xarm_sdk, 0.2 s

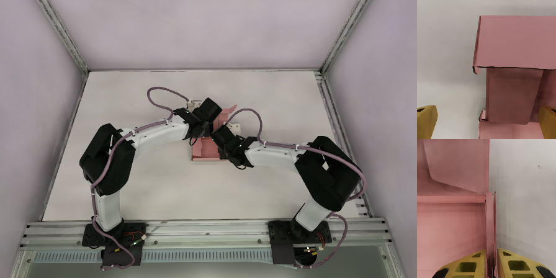R 310 -90 40, 58 1 -81, 2 -100 0, 7. L 371 46 87, 56 8 -82, 5 -100 -6, 81. Camera -112 -3 852, 49 -1 -87, -1 -100 0
right.set_servo_cartesian([310.0, -90.3, 40.0, -180.0, -35.6, 1.3])
right.set_gripper_position(61)
left.set_servo_cartesian([371.4, 45.8, 87.2, -175.8, -34.4, 0.4])
left.set_gripper_position(743)

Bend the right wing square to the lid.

right.set_servo_cartesian([310.0, -90.3, 40.0, -179.9, -35.6, 1.3])
right.set_gripper_position(33)
left.set_servo_cartesian([375.5, 45.0, 81.6, -176.2, -34.5, 0.4])
left.set_gripper_position(748)
